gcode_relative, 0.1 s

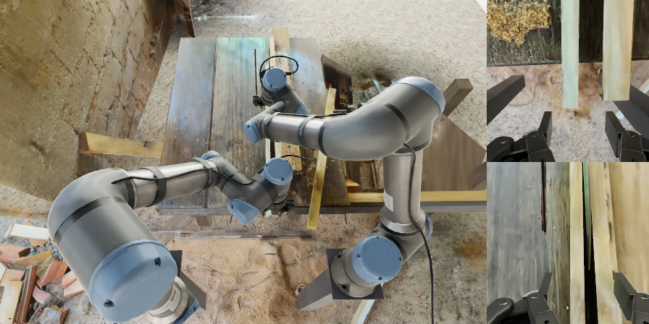R 662 -81 77, 42 -2 -91, -4 -100 1, 58. L 193 -65 57, 0 -1 -100, -4 -100 1, 52. Camera -175 25 1043, 50 1 -86, -1 -100 -1

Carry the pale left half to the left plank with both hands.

T1 G91 G1 X1.6 Y1.2 Z-2.0 A0.0 B0.0 C0.0 S27.9
T2 G91 G1 X4.9 Y1.0 Z-2.6 A0.0 B0.0 C0.0 S32.2
